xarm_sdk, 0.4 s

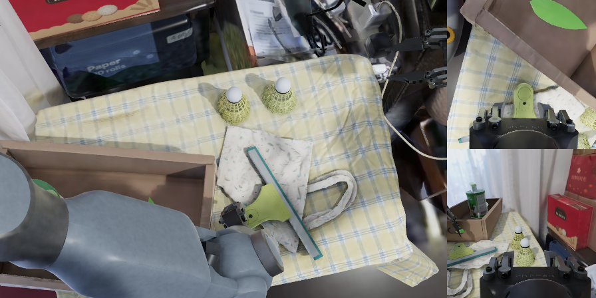R 537 -298 160, 23 90 -36, 97 -26 -3, 49. L 345 -12 55, 33 -18 -93, 92 29 27, 55. Camera 172 68 1098, 29 -6 -96, -22 -98 0
right.set_servo_cartesian([537.3, -297.9, 160.0, -174.8, -69.0, 70.1])
right.set_gripper_position(402)
left.set_servo_cartesian([344.7, -12.3, 54.7, 163.8, 15.4, 103.3])
left.set_gripper_position(453)

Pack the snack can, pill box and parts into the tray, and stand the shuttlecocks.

right.set_servo_cartesian([537.1, -297.9, 159.9, -174.8, -69.0, 70.1])
right.set_gripper_position(410)
left.set_servo_cartesian([358.8, -19.2, 25.7, 163.6, 15.6, 103.7])
left.set_gripper_position(461)
